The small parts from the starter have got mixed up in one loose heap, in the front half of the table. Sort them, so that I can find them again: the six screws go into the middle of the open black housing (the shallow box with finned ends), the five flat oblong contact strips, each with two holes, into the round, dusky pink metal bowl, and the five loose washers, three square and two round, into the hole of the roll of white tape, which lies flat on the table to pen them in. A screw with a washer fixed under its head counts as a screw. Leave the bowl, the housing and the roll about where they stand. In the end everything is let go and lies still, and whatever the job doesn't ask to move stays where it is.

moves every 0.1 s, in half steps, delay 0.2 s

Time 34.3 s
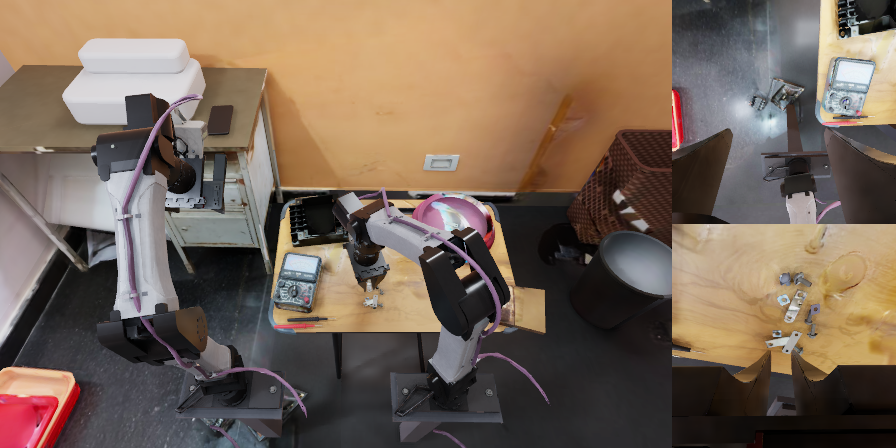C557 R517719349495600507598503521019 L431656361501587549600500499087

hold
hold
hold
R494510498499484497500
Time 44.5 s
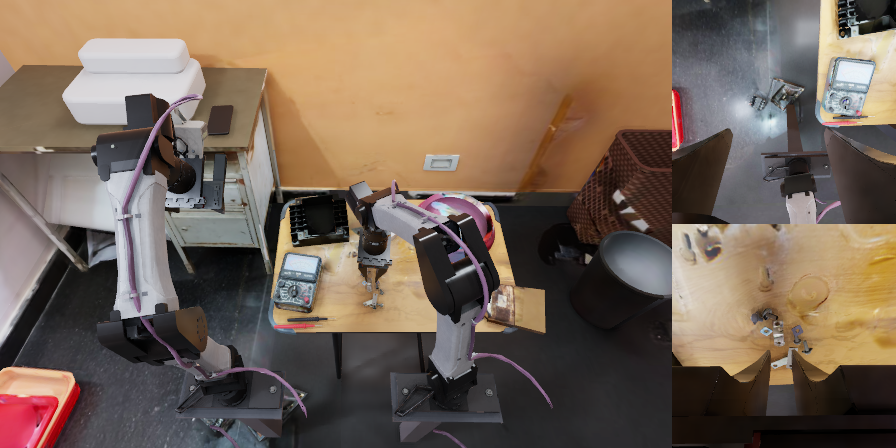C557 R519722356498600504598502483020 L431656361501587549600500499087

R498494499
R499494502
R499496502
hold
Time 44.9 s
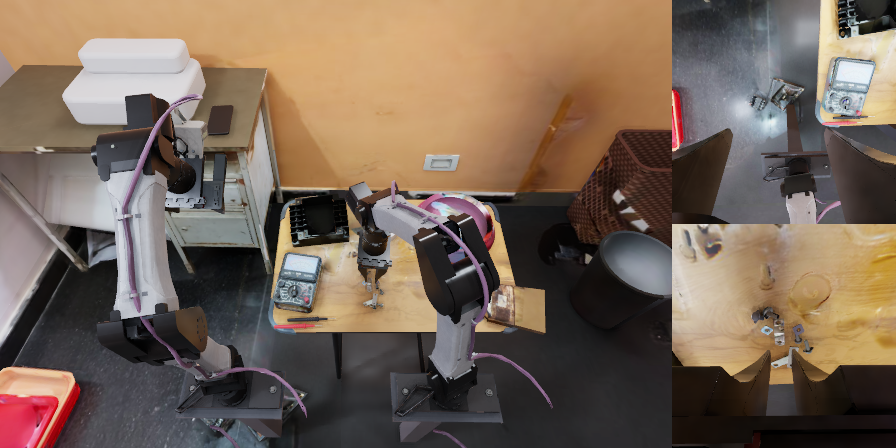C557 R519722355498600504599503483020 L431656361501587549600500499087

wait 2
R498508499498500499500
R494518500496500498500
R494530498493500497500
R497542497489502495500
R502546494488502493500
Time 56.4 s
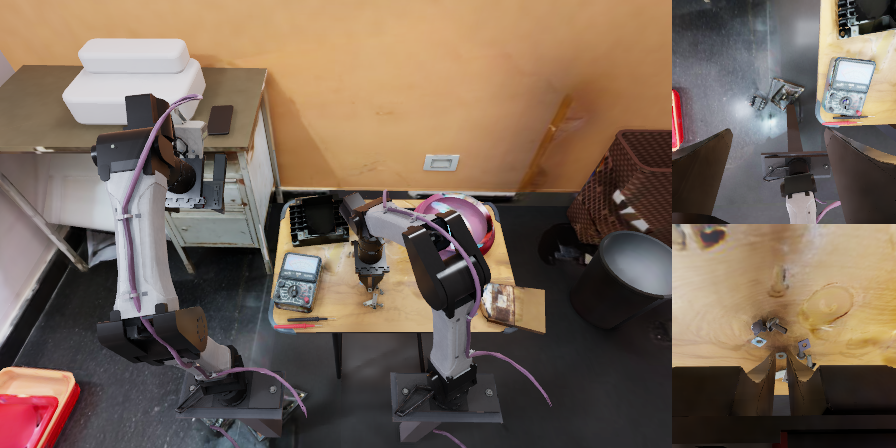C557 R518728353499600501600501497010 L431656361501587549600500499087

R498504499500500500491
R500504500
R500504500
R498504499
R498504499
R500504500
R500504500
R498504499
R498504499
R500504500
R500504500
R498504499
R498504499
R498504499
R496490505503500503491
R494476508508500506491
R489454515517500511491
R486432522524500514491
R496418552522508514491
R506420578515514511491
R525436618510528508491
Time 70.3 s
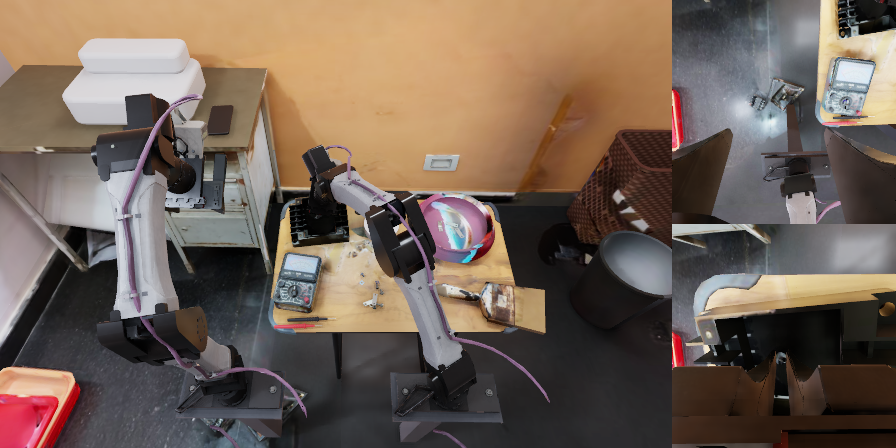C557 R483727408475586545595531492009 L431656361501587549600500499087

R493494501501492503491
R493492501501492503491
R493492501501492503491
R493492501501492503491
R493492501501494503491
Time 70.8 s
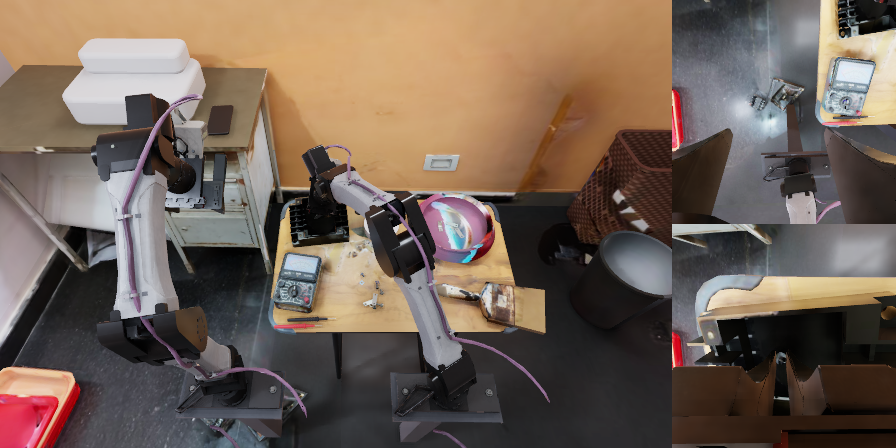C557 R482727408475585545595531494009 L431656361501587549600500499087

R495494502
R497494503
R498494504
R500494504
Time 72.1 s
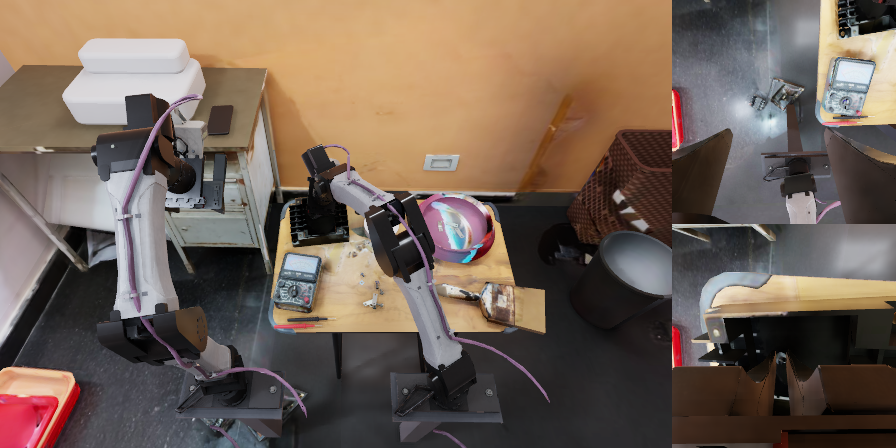C557 R481727408472585544595532497010 L431656361501587549600500499087

R500448504508502506500
R498416504513502510500
R498382504519500512500
R528386464513492505500
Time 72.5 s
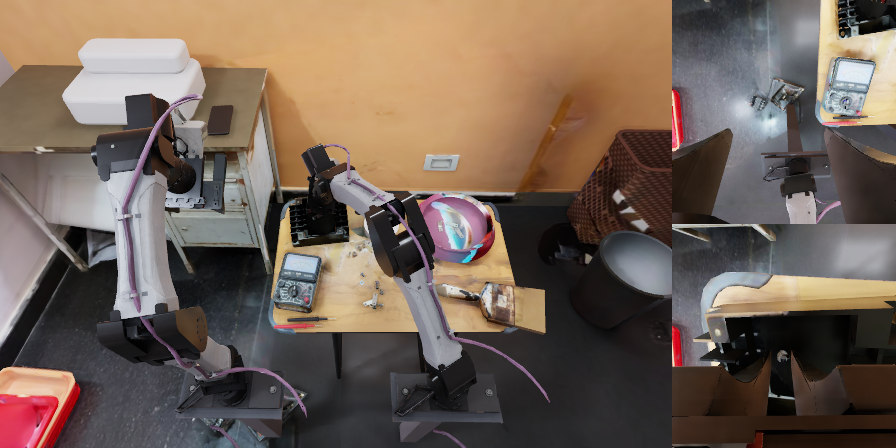C557 R481726408472585544595533497019 L431656361501587549600500499087

R558410422504484495500
R585446384491466481500
R597468369482452471500
R605484368481444466500
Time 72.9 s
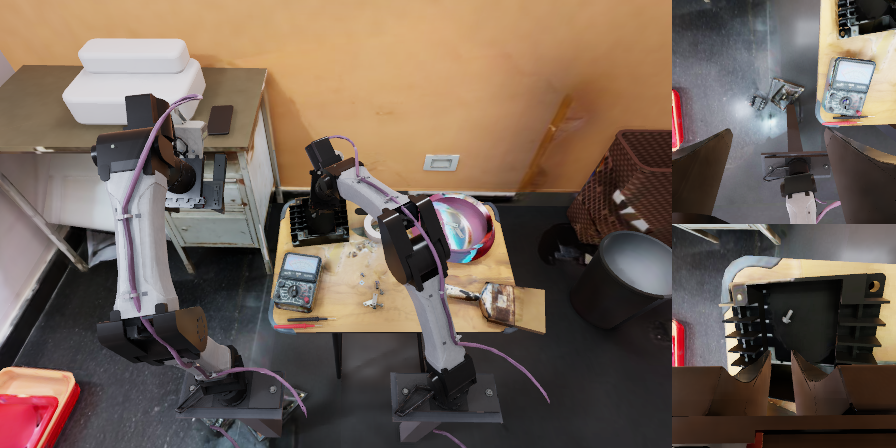C557 R485714401470584545595532502019 L431656361501587549600500499087

R603490372483438467500
R595508381483436467500
R587522393481434466500
R572538415480434466500
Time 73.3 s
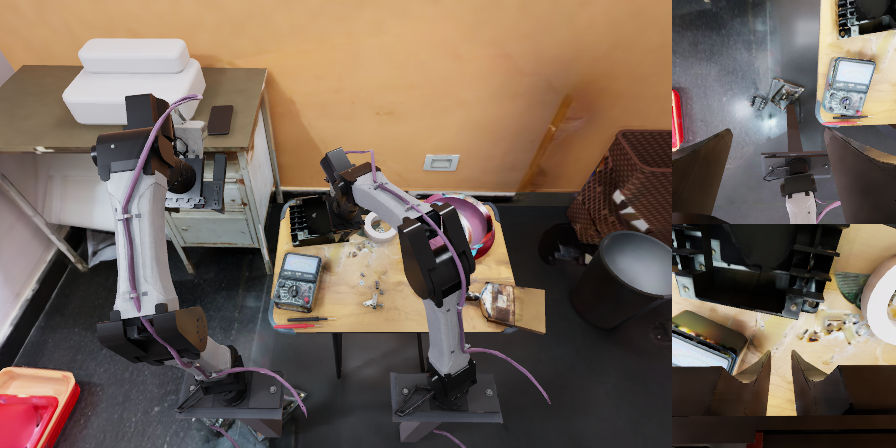C557 R502713379479595524596516523019 L431656361501587549600500499087

R557546431480434464500
R534542460487448473500
R518548473489462478500
R515538480492478484500
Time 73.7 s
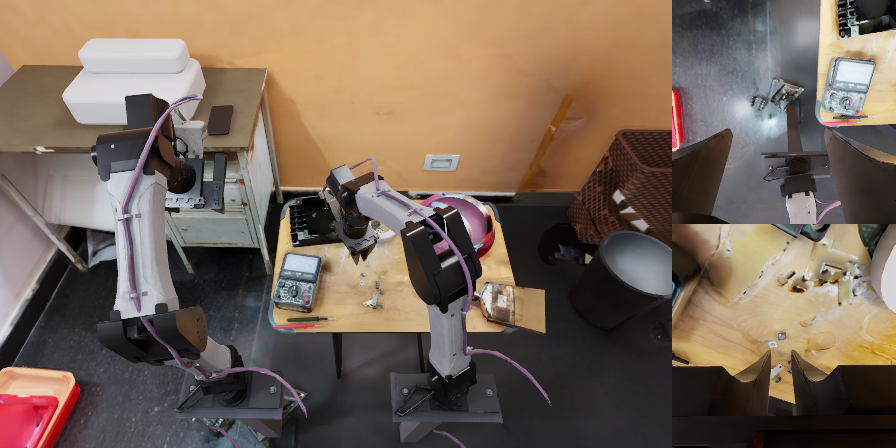C557 R511718367489599507586506550019 L431656361501587549600500499087

R516524483496488490500
R514512486499492493500
R512510486499494493500
R509506489498496495500
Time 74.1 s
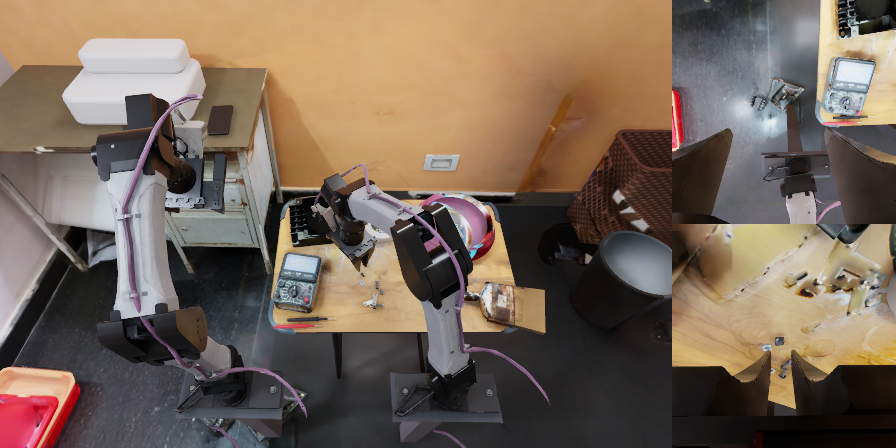C557 R512722366495600503581503559019 L431656361501587549600500499087

R509506489498496495500
R506504490
R505502493
hold
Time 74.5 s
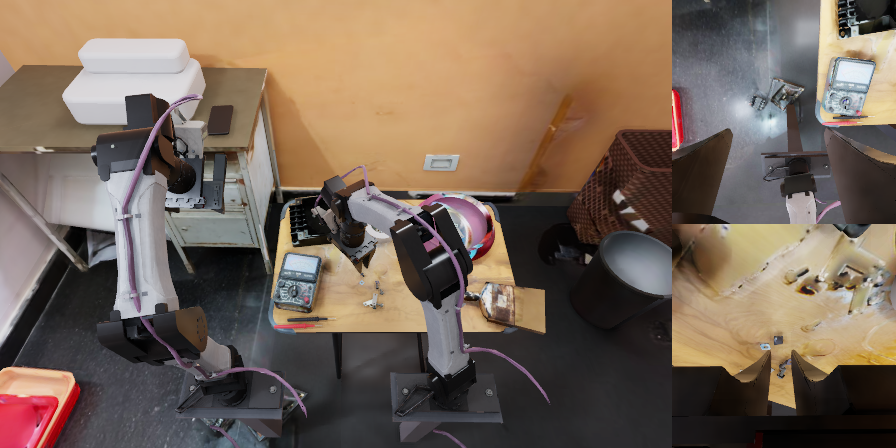C557 R513723365496600502580502560019 L431656361501587549600500499087

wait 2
R496516498498502499500
R494534498494502498500
R494540498493502495500
R497540497493502495500
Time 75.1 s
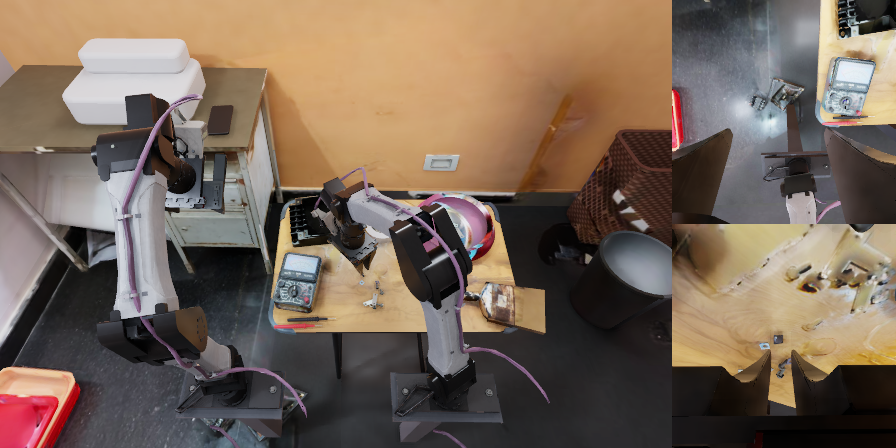C557 R513724365497600502579501561019 L431656361501587549600500499087

R498526499
R497514501
R497510501
R497510501
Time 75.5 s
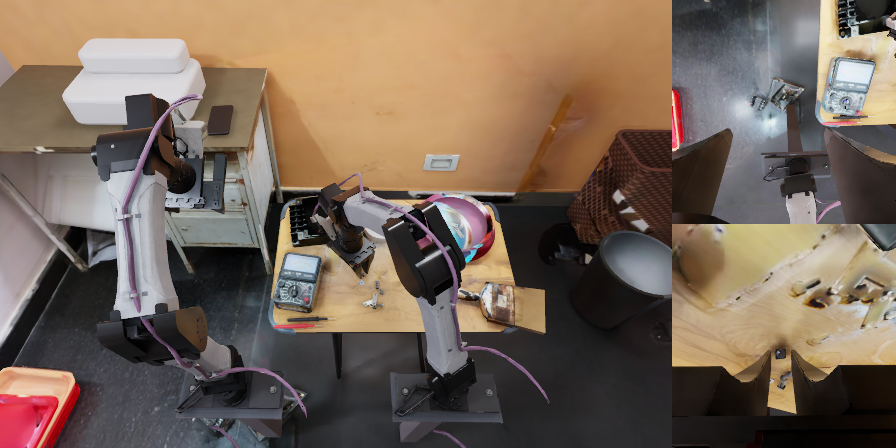C557 R513728364499600499579501562019 L431656361501587549600500499087

R500508500
R500504500
R500504500
R500504500
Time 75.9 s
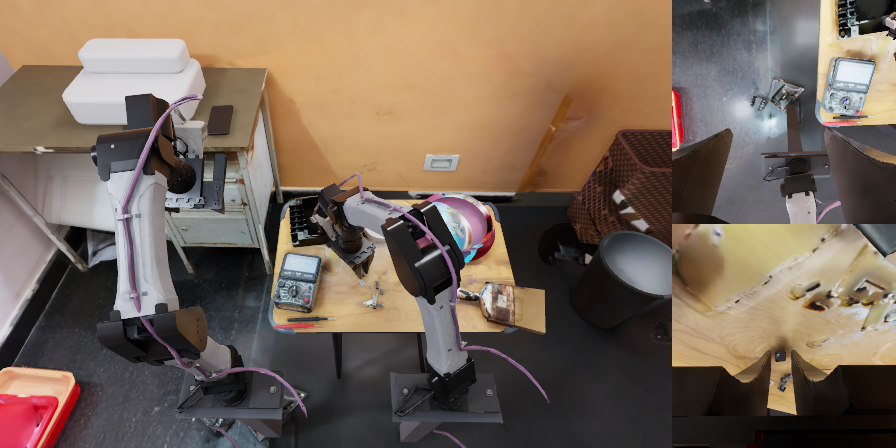C557 R513728364499600499579501561019 L431656361501587549600500499087

R500504500
R500504500
R500504500
R500504500
R500504500
R498504499
R500504500
R500504500497500501481
R500504500498500499481
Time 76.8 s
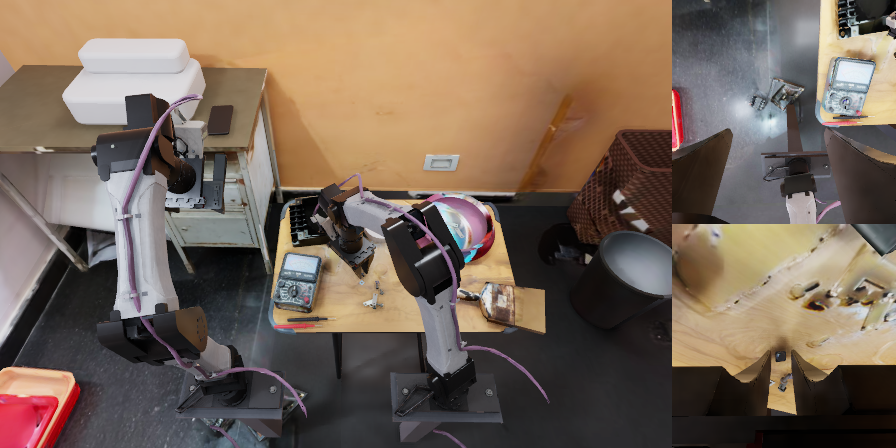C557 R513728364499600499579501561019 L431656361501587549600500499087

R497504497497500501493
R497504497497500503493
R497504497497500503493
R497504497
R497504497
R497504497
R497504497
R497504497
R497504497
R497504497
R497504497
R497504497
R497504497
R497504497
R497504497
R497504497
R495490502502500505492
R491474505506500507492
R488454512512500512492
R483430519520500515492
R469408543523498518492
R455390566526498520492
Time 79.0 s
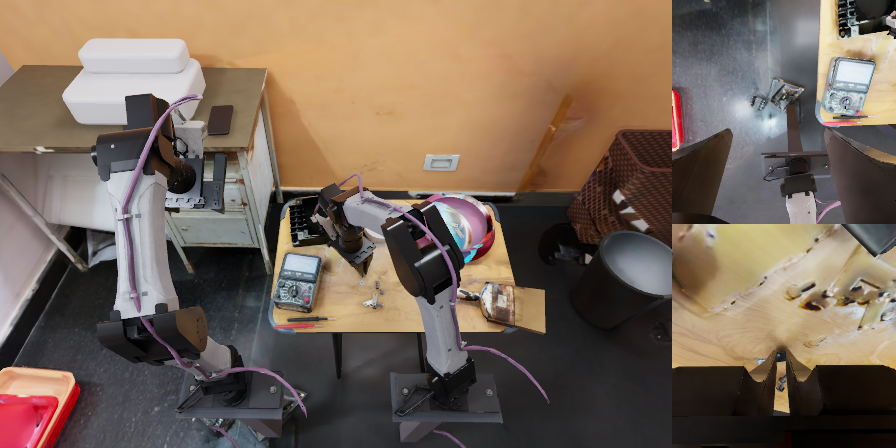C557 R513728365500600500579500561008 L431656361501587549600500499087

R433390600534494523492
R421404617536492523492
R420438620533492520492
R421464617530490517492
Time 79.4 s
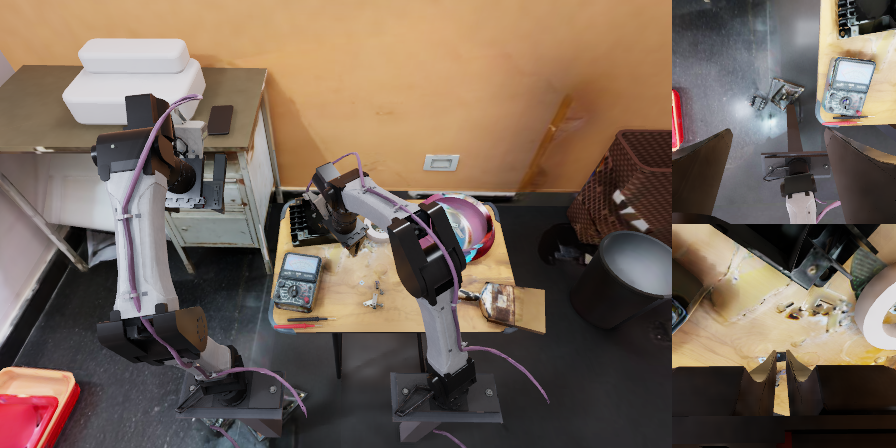C557 R505716377491599514579498561008 L431656361501587549600500499087

R421472617537488522492
R418466620548488526492
R434482596541488521492
R448502574529490514492
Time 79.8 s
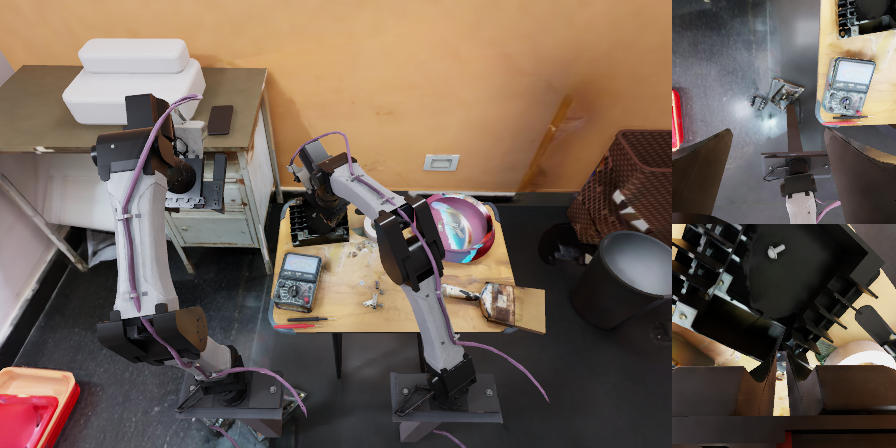C557 R493715398480593532579495562008 L431656361501587549600500499087

R472530536511490505492
R486540514499492497492
R493524501497494497492
R490508502500494500492
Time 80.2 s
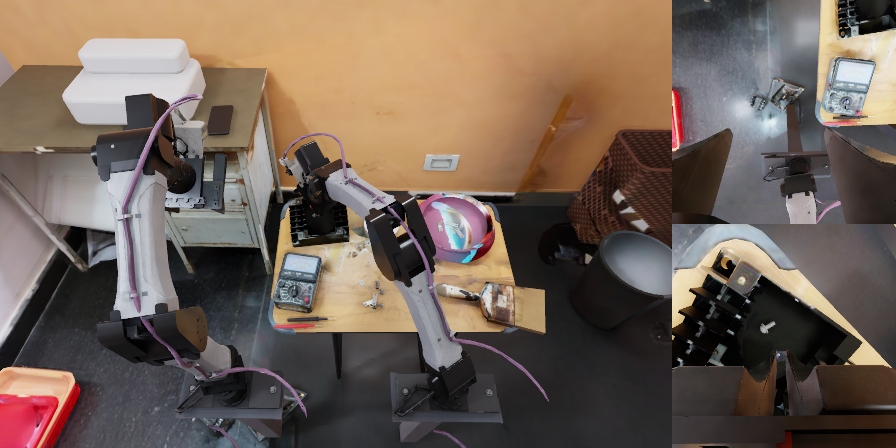C557 R486722409474587543577492563008 L431656361501587549600500499087

R490486504504494502492
R490486504504494502492
R490486504504494502492
R490486504504494502492
R490486504504494502492
R491486505504496502492
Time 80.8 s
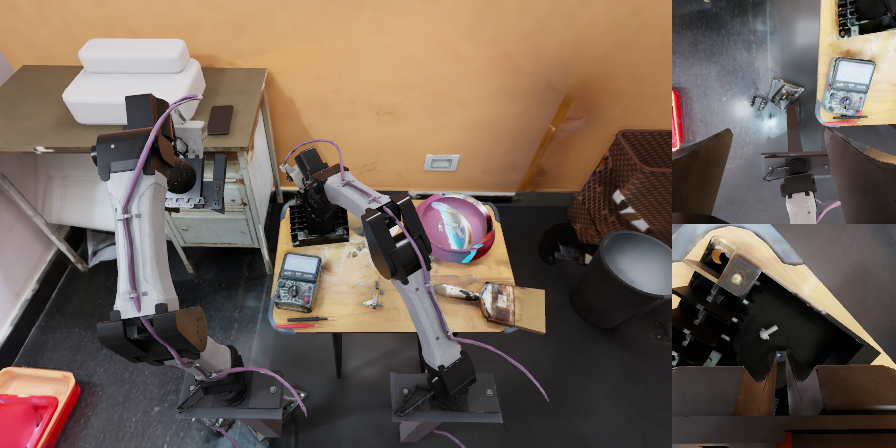C557 R486726408475588541577493563008 L431656361501587549600500499087

R492486503
R494486504
R495486502
R497488503
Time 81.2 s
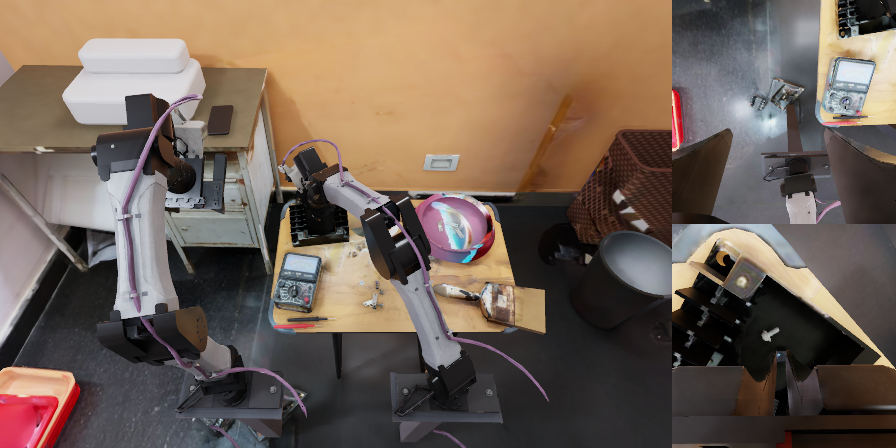C557 R485726409475588541576492565008 L431656361501587549600500499087

R499492502
R499492502
R499492502
R499492502
R500494500
R500494500
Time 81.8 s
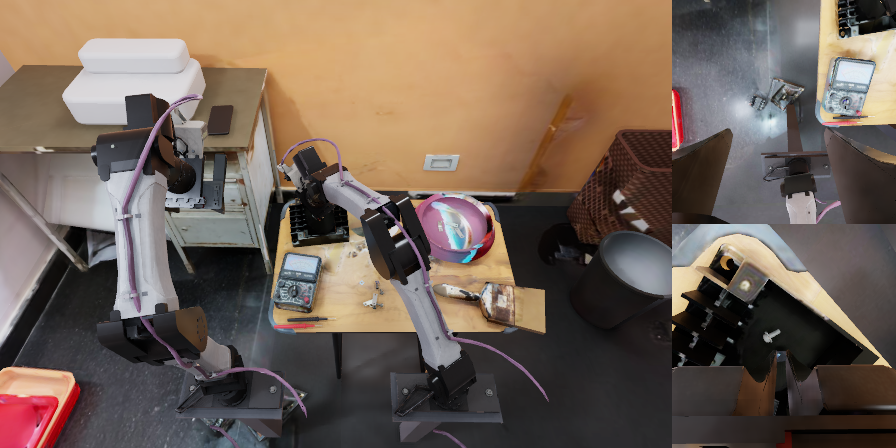C557 R485725409474587541576492565008 L431656361501587549600500499087

R500496500
R500496500
R500496500
R500496500
R500496500
R500496500
R500496500
R500496500
R500496500
R500494500500500500514
R500492500500500500510
R499470502505500504508
R498450504508500506500
R499418502513500510500
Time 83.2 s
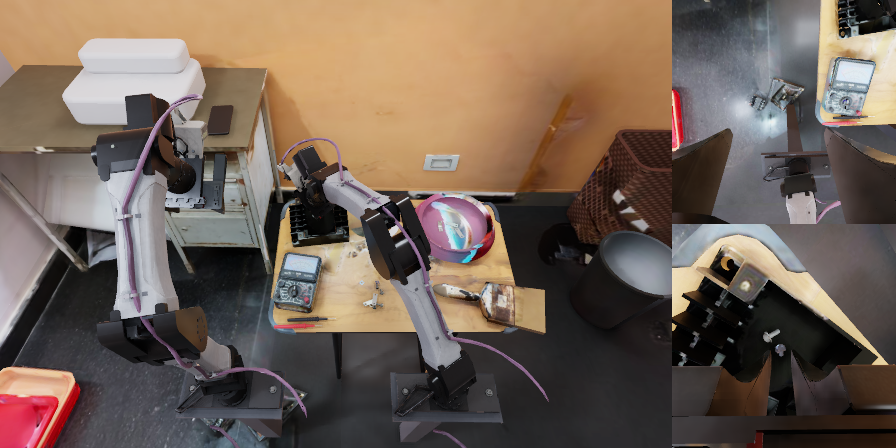C557 R485725409474587541576492565019 L431656361501587549600500499087

R500394500517500511500
R522418462507498505500
R545458423495498496500
R566494389481496488500
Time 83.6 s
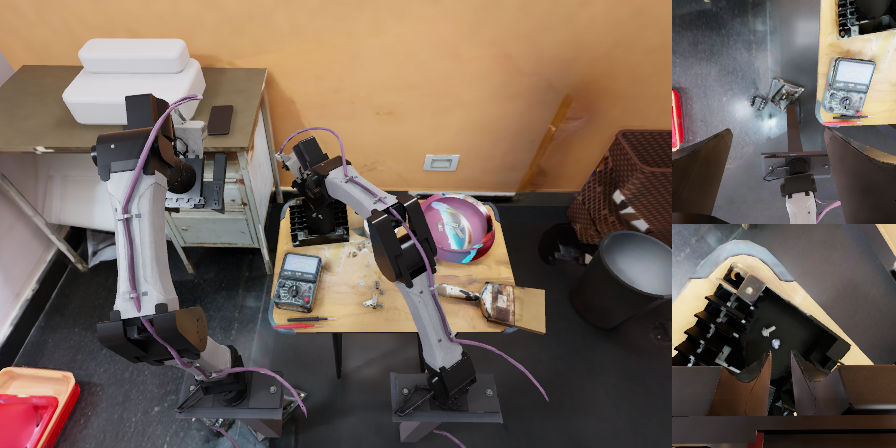C557 R484713410470583547576491564018 L431656361501587549600500499087

R572510374473496482500
R574512368470494479500
R573510372472494480500
R572524378473494482500
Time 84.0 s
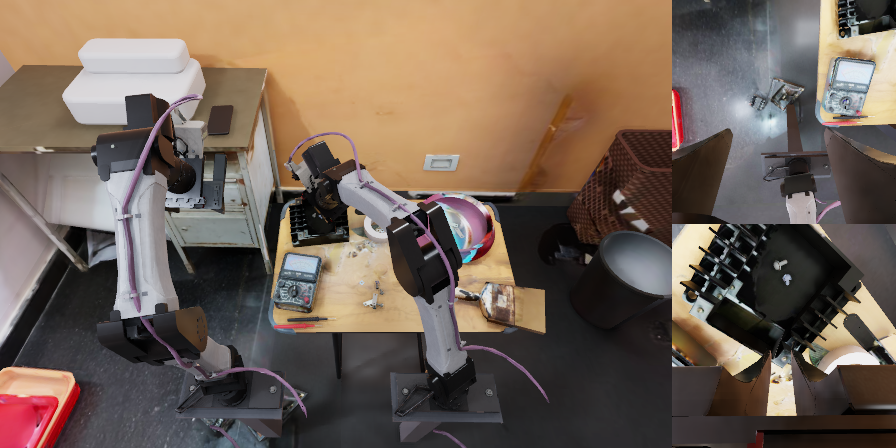C557 R494709392475589538575493566018 L431656361501587549600500499087

R572538383473494482500
R567550391470494479500
R561554400468494478500
R543556423470492479500
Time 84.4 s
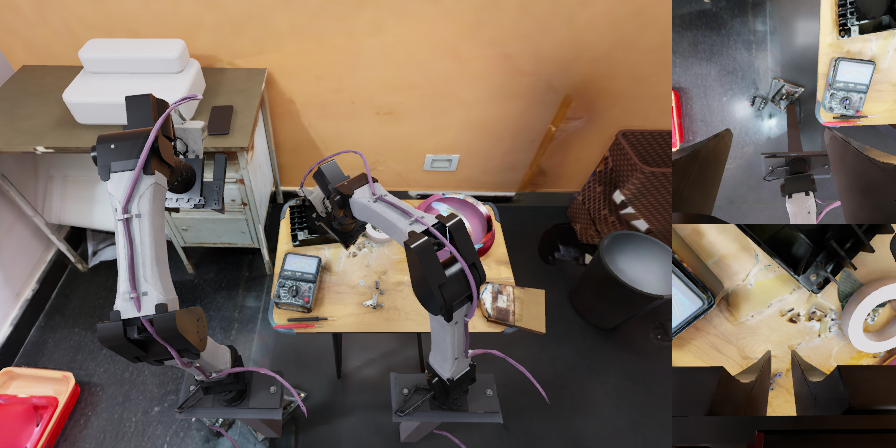C557 R506711373484596523573496569018 L431656361501587549600500499087

R533558440470492479500
R518554462476494484500
R511560472479496487500
R511548479485498489500
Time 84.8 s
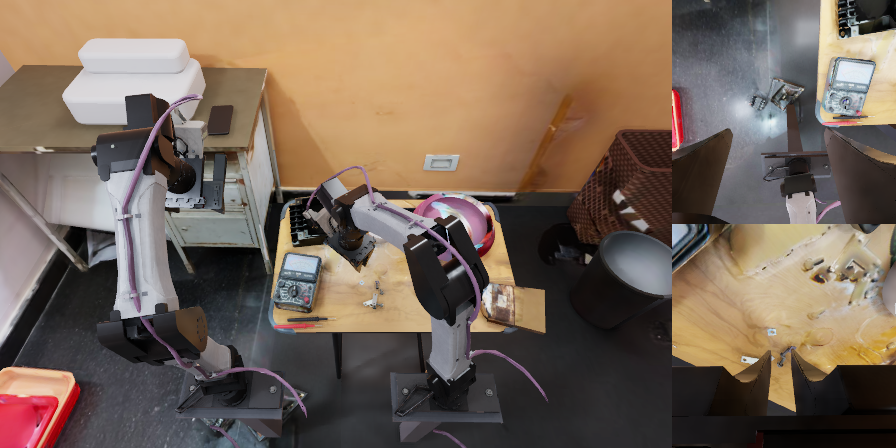C557 R511717362492599510570498571018 L431656361501587549600500499087

R510534482488498493500
R511528485490498494500
R511528485490498494500
R511528485490498494500
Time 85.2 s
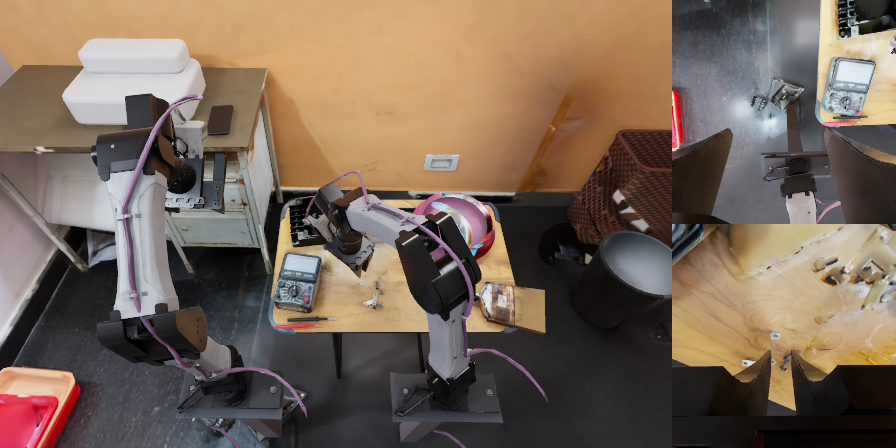C557 R511720361495600506570499571018 L431656361501587549600500499087

R511528485492498494500
R510524487492498494500
R506514490494500498500
R502508494
R502502496
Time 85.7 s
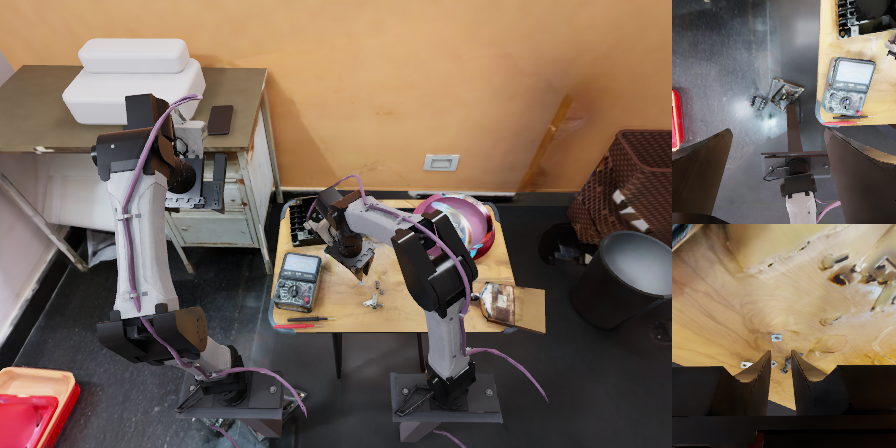C557 R512723360497600503569500572018 L431656361501587549600500499087

hold
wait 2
R497514501499500497500
R496530500497500497500
R496534500495500496500
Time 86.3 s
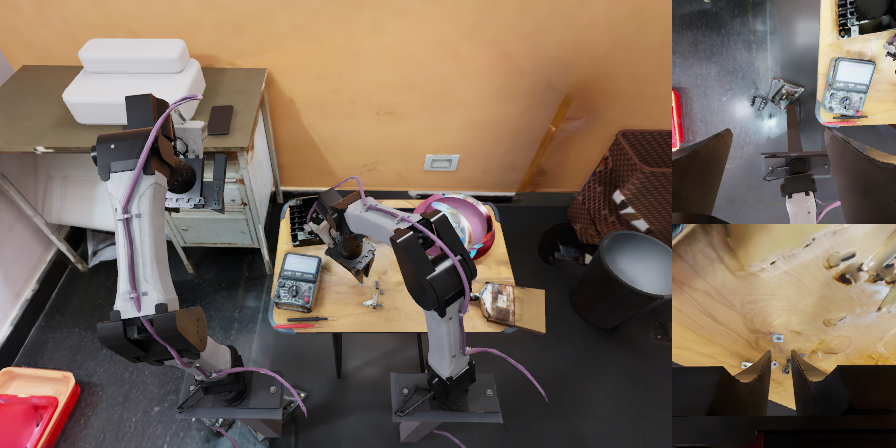C557 R512724359497600501569501572018 L431656361501587549600500499087

R499530497495500496500
R498516499
R498506499
R498506499
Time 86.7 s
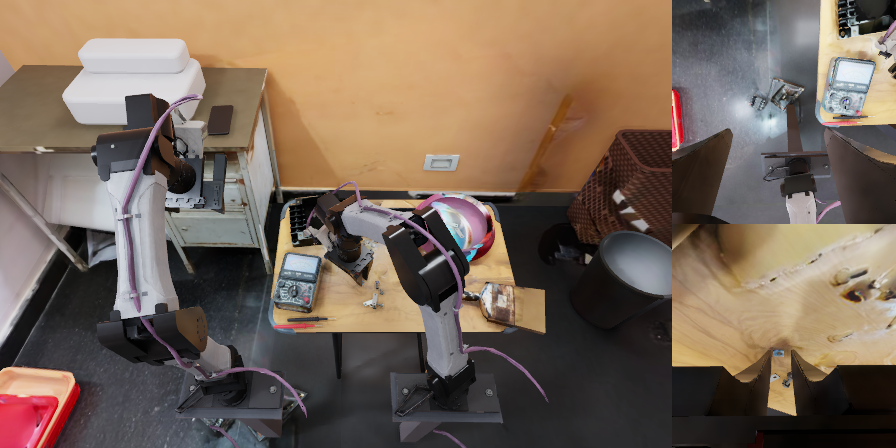C557 R512728359499600499569501572018 L431656361501587549600500499087

R498506499
R498506499
R498506499
R498506499
R498506499
R498506499
R498506499
R498506499
R498506499
R498506499
R498506499498500499482
R498506499499500497482
R496506498498500499492
R498506499498500499492
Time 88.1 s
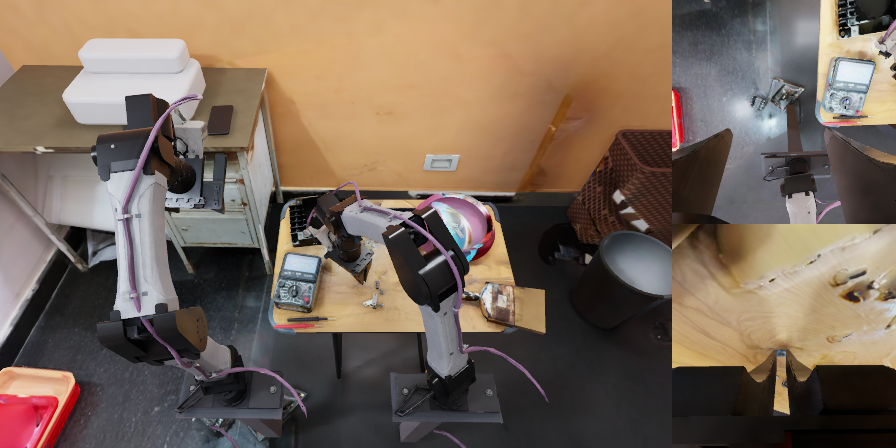C557 R512728359499600499569501572008 L431656361501587549600500499087

R498506499498500499492
R498504499
R498504499
R498506499
R498506499
R498504499
R498504499
R498504499
R498504499
R498506499
R498506499
R498504499
R498504499
R498504499
R494490504504500502492
R492476508508500506492
R488454514515500511492
R485432522520502515492
R502418548521504513492
R517412574519508512492
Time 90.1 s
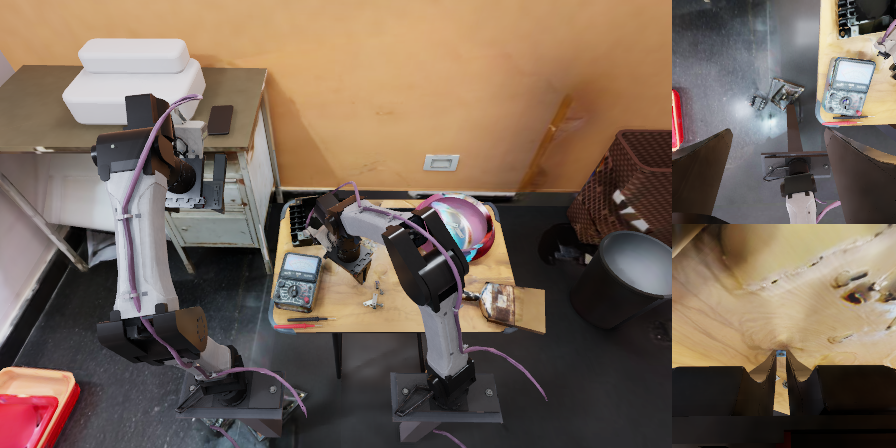C557 R512728360498600500569501573009 L431656361501587549600500499087

R545426612518514510492
R571442638517518507492
R582464642512518503492
R580478637508516501492
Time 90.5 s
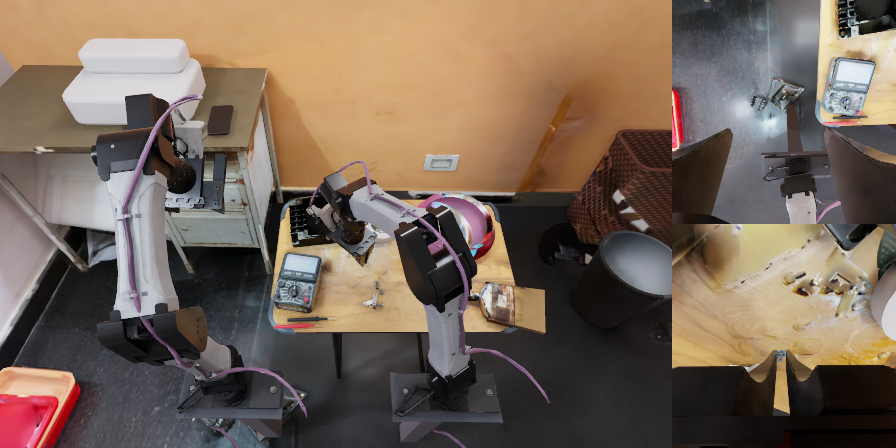C557 R514719371494599508573499569009 L431656361501587549600500499087

R567488625508516501492
R557494614510516502492
R538514574510516502492
R523532538510518502492
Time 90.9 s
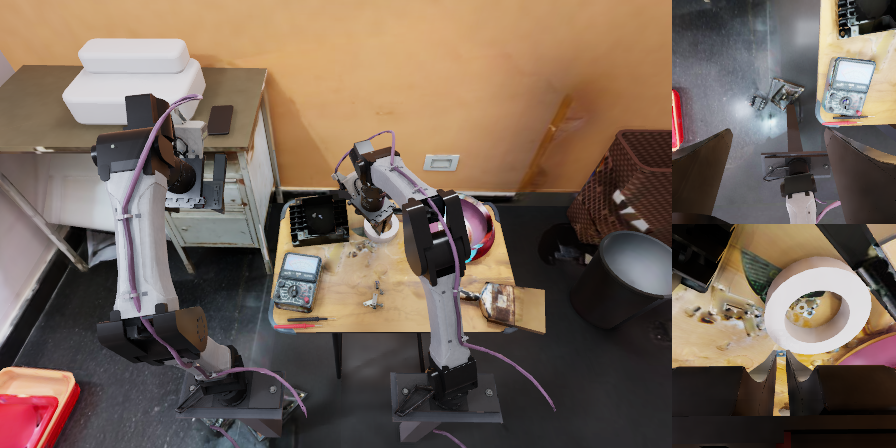C557 R526719392494599511580498560008 L431656361501587549600500499087

R513530516508514501492
R514526497502514501492
R514512497501512498492
R515500500501510498492
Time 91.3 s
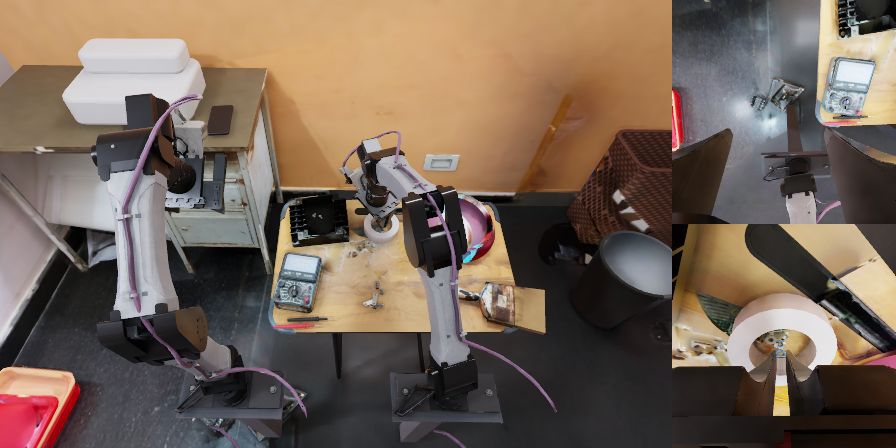C557 R528725398494599515583497555009 L431656361501587549600500499087

R514494504503508499492
R514492504503506499492
R514492502503506499492
R514490502503506499492
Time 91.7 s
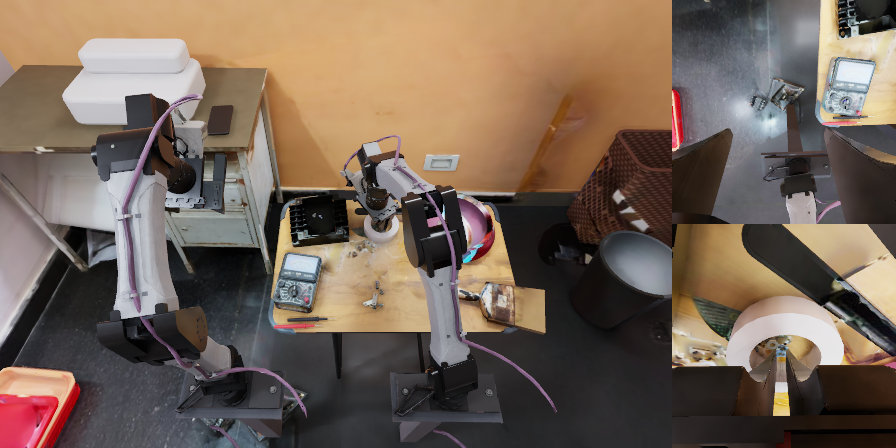C557 R528727398494599514584498554009 L431656361501587549600500499087

R514490504
R512488507
R508488506
R505488504
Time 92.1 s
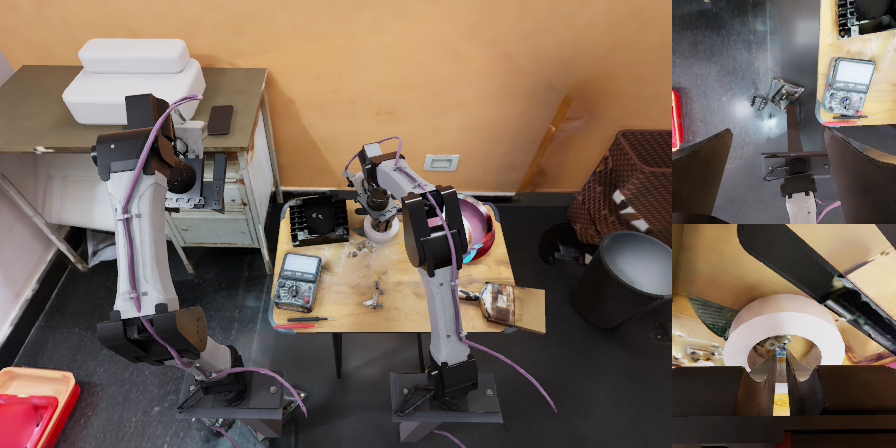C557 R529727397494599514585498552009 L431656361501587549600500499087

R501488503
R501488503
R501488503
R501488503
R501490503
R498492504
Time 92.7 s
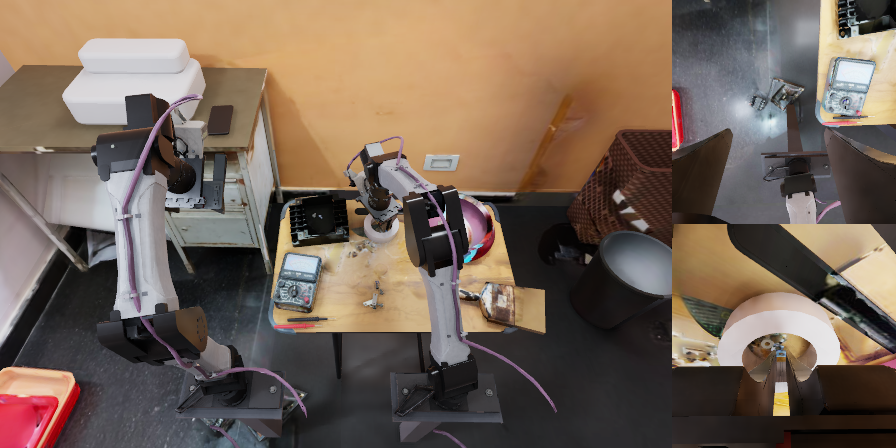C557 R530727397494599514586498551009 L431656361501587549600500499087

R499496502
hold
hold
R499498502500500500514
